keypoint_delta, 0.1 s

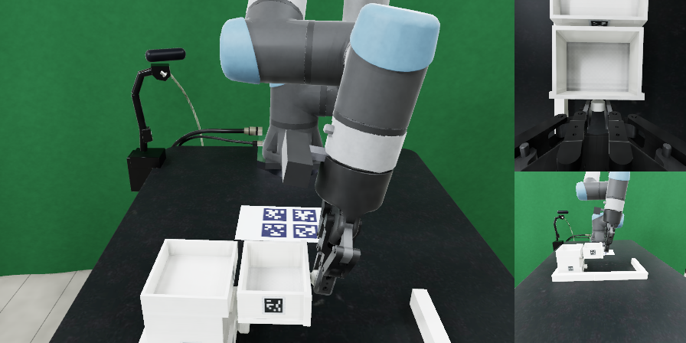R 81 329 417, -17 99 1, 4 0 100, 18. Camera 444, 0 42 91, 100 0 0

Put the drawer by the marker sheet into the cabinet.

R500523501498499517497499482
